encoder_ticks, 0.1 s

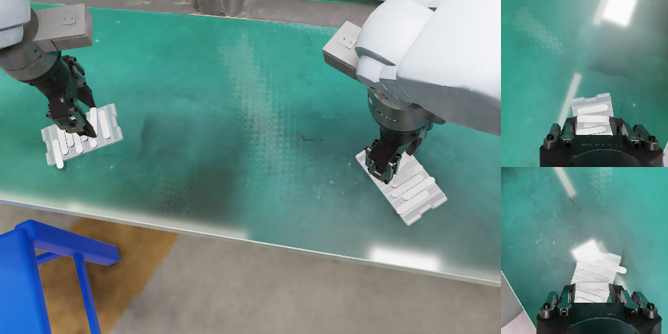R joints 53 63 -124 90 99 -37 -13, 471 -229 34, -1 0 -100, 80 -60 -1, 48. L joints 135 65 -66 -74 -62 31 41, 545 213 31, 0 0 -100, -98 -19 0, 48. Camera 153 -201 861, 35 19 -92, 7 -98 -17
2650,2759,636,3078,3172,1622,1896,48,3588,2786,1301,1205,1338,2405,2514,48

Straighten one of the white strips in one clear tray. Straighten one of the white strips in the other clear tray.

2648,2760,633,3077,3303,1608,1977,44,3587,2789,1310,1204,1250,2449,2466,44
